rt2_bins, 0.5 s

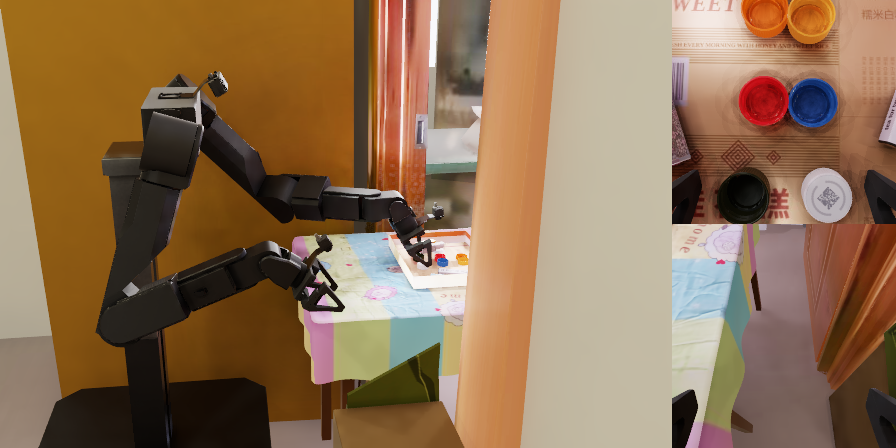R 332 -265 102, 83 1 -56, 1 -100 0, 99. L 616 111 27, 48 1 -88, 2 -100 0, 99. Camera 150 -1693 791, 12 93 -34, 99 -13 0

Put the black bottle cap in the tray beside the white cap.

0 128 128 128 128 128 128 1 127 128 128 128 128 129 0
